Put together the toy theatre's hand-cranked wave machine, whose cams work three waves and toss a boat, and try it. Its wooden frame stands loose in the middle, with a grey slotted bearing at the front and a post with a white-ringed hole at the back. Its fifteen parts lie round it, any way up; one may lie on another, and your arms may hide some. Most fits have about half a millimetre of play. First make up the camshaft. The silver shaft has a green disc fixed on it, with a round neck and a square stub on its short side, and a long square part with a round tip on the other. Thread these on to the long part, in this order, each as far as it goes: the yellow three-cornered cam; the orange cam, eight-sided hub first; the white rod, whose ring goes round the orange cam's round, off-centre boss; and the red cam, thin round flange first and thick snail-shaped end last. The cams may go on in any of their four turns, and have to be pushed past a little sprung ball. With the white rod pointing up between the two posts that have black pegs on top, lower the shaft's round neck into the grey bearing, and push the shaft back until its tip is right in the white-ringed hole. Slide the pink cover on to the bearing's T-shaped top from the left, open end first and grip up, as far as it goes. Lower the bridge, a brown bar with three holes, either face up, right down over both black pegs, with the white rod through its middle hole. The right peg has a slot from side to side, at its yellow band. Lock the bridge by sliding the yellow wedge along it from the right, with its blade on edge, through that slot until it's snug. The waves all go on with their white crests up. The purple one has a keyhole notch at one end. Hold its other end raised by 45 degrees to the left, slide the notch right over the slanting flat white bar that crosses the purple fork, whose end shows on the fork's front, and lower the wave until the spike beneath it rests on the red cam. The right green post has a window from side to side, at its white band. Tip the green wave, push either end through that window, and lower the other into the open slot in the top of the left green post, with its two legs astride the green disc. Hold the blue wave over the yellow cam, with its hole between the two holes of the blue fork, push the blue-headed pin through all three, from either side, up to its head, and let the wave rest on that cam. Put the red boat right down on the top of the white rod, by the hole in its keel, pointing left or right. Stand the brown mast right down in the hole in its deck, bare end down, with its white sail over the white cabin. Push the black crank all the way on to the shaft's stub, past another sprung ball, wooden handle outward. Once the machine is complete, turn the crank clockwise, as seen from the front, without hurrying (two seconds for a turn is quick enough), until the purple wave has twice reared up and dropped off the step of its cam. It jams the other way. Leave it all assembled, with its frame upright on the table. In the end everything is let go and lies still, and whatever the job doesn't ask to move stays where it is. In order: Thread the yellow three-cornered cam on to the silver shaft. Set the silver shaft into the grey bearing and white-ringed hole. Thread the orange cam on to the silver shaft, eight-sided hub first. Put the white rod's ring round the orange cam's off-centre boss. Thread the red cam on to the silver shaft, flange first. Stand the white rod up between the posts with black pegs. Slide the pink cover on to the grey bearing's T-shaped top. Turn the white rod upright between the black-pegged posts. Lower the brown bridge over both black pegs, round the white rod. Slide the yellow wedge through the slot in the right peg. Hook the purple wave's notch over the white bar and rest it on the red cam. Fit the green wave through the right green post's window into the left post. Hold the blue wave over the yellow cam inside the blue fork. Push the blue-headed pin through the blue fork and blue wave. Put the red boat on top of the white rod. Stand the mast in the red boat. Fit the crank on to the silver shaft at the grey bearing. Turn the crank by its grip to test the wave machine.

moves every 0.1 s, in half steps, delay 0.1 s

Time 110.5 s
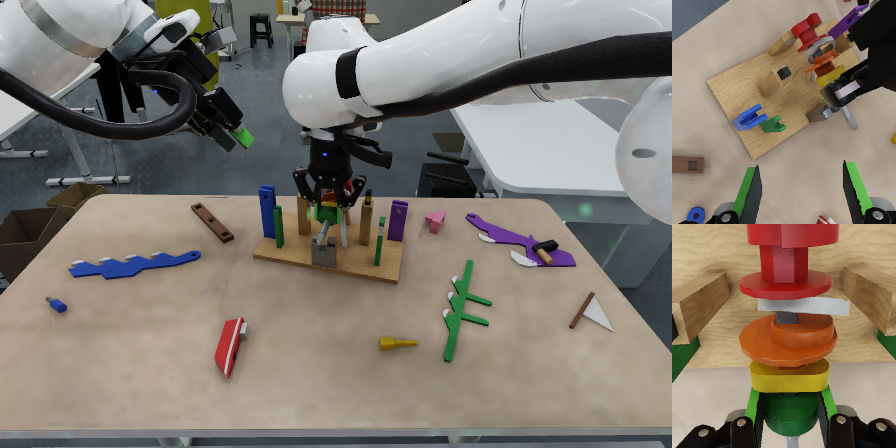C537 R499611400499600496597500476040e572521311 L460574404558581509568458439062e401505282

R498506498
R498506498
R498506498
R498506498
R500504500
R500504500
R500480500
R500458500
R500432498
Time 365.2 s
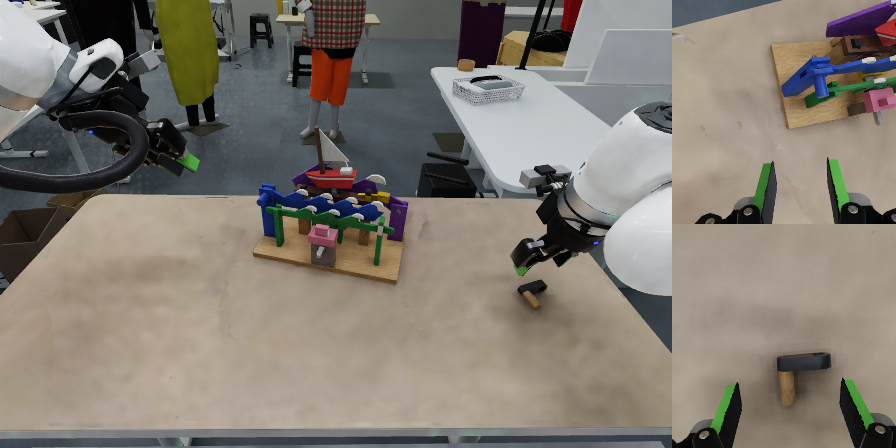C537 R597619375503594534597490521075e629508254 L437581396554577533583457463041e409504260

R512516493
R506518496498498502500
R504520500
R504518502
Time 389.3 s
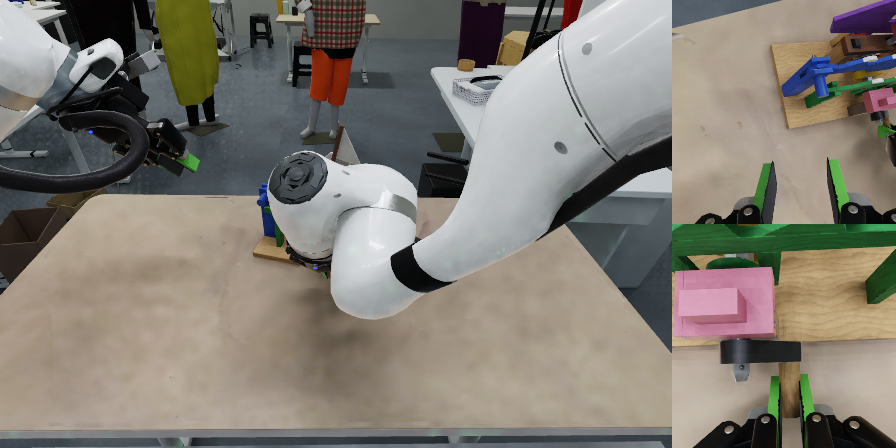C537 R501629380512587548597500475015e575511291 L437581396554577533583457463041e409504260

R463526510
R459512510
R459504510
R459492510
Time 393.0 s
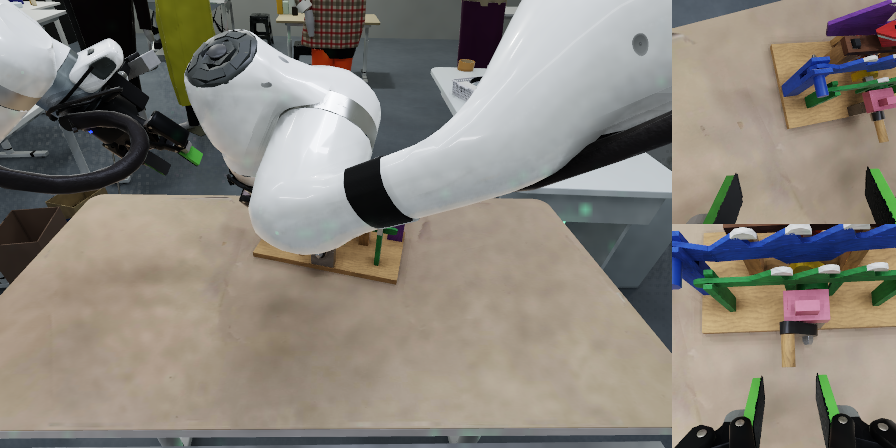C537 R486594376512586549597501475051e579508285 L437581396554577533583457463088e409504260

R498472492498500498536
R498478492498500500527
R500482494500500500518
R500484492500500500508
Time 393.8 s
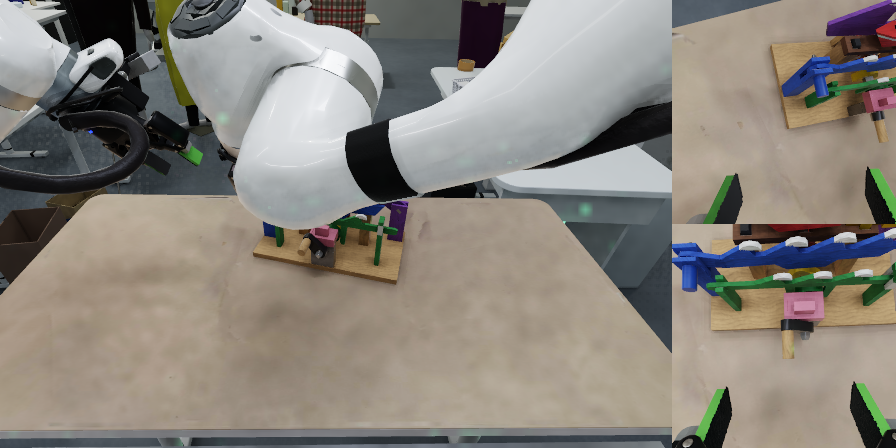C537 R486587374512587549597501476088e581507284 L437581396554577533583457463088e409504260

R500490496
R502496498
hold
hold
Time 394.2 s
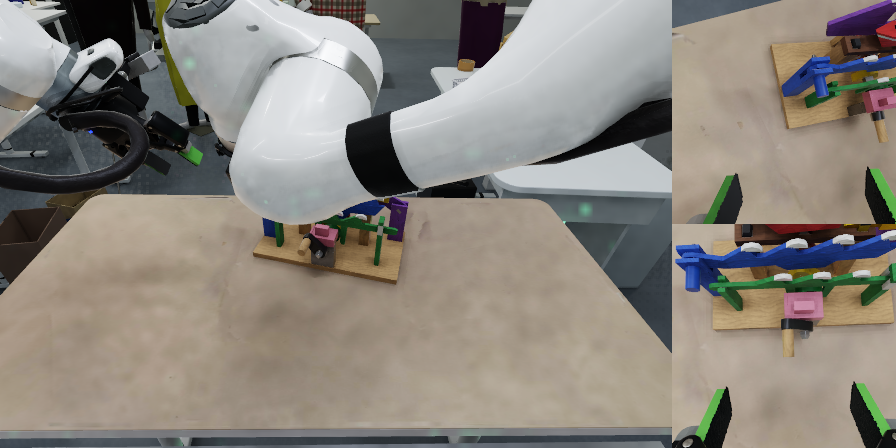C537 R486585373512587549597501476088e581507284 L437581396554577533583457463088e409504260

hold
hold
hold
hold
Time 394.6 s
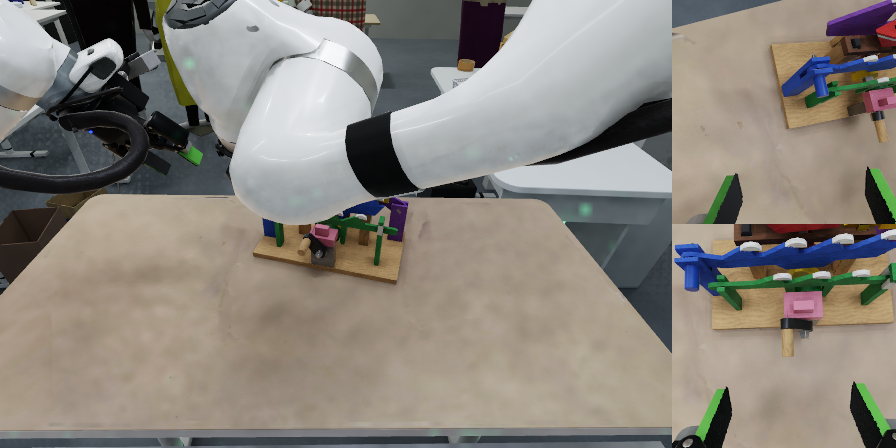C537 R486585373512587549597500476088e581507284 L437581396554577533583457463088e409504260

hold
hold
hold
hold
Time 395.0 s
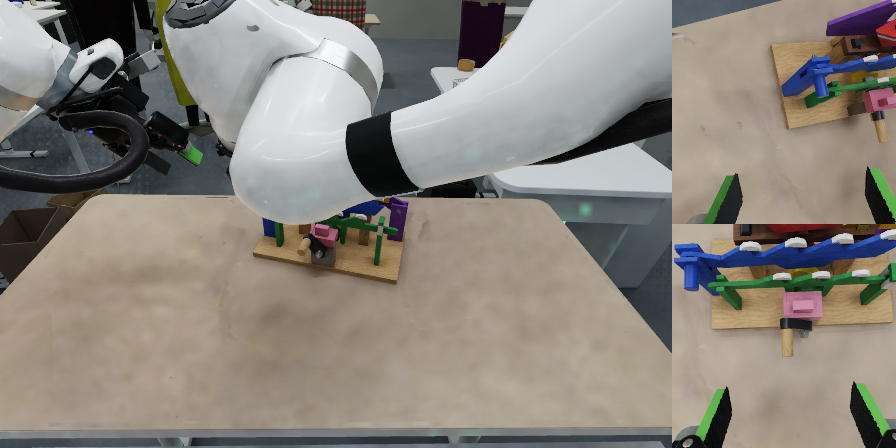C537 R486585373512587548597500476088e581507284 L437581396554577533583457463088e409504260

hold
hold
hold
hold
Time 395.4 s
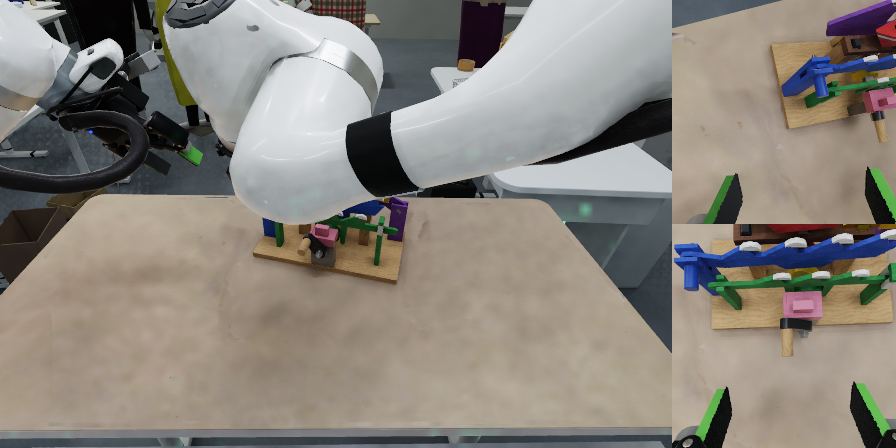C537 R486585373512587548597500476088e581507284 L437581396554577533583457463088e409504260

done
